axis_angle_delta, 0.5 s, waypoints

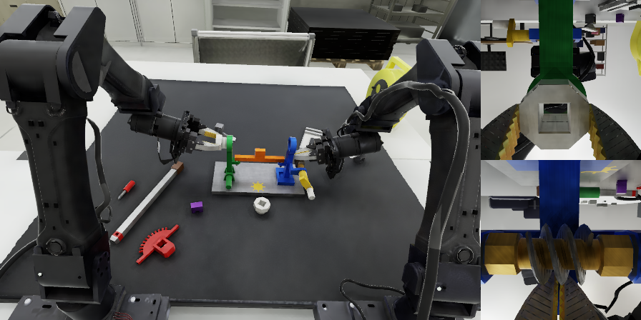R 364 -119 97, -1 96 -28, -100 -1 -1, 0. L 359 100 136, 3 -95 -30, 100 3 0, 38. Camera -155 38 522, 76 -1 -65, 2 -100 4

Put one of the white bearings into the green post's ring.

right rotation: 0.79 0.53 -0.32 0.1
left position: 0.2 0.3 -0.2; rotation: -0.95 -0.16 -0.26 1.5; gripper: 0.0
